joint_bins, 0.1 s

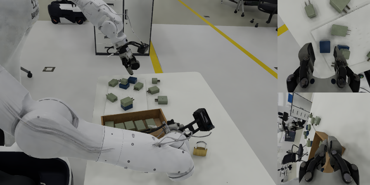R joints -34 -78 75 -32 -19 -39 62, 543 -86 72, 28 88 -39, 38 -47 -79, 0. L joints 4 -22 16 -93 10 0 -28, 434 353 75, 39 -19 -90, -45 -89 -1, 56. Camera 344 -656 612, 10 83 -55, 99 -12 0

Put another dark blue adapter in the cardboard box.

128 128 128 128 128 128 128 0 128 128 128 128 128 128 128 119
